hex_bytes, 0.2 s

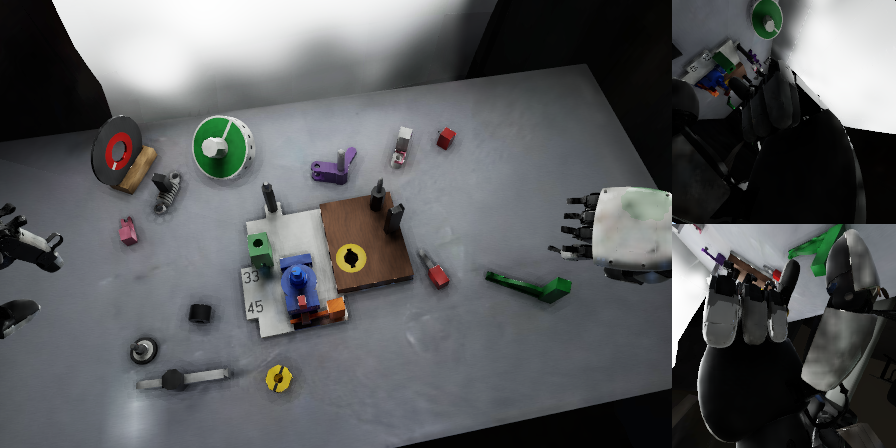R 346 550 204, -13 94 -32, 93 1 -36, 34, tips 43 104 69, 46 44 74, 27 74 4, 40 74 -9, 51 73 -27. L -321 452 141, 66 74 -11, 43 -26 86, 34, tips 35 -103 70, 35 -43 71, 12 -75 5, 24 -77 -10, 38 -77 -26. Camera 640, 0 90 43, 100 0 0

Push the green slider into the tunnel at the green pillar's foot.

77E79C87E80A7EB7FFA888008008008008008008008008008008008008008008008027F880480D80480193D800800800800800800800800800800800800800800800
